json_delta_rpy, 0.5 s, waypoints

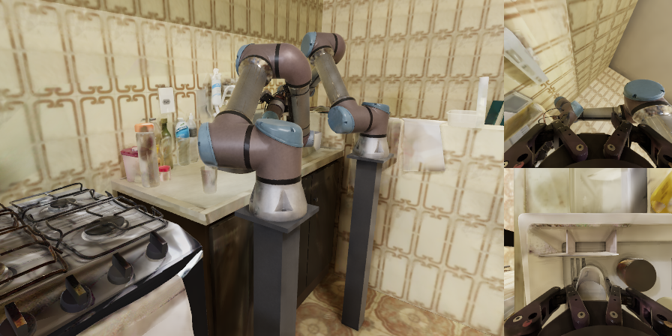R 496 -530 213, -1 0 -100, 100 -1 -1, 57. L 417 -308 498, 29 -86 42, -76 5 65, 87. Camera -404 1016 546, 59 -76 -28, -79 -61 0

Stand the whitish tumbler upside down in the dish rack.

{"right": {"position": {"x": 0.0, "y": 0.9, "z": 0.8}, "rotation": {"roll": 0.0, "pitch": -0.1, "yaw": 0.0}, "grip": 0.19}, "left": {"position": {"x": 0.0, "y": 0.1, "z": -0.2}, "grip": 1.00}}
